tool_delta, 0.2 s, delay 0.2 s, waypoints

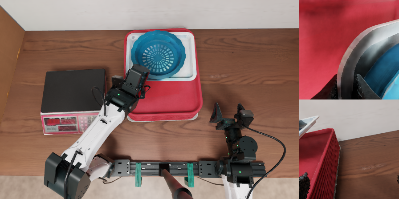R 296 726 206, -1 10 100, 99 17 -1, 90. L -59 711 324, 9 73 67, 0 -68 74, 7. Camera 916, -2 95 31, 100 2 0

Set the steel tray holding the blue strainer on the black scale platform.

R500500500 L512496497500499501493
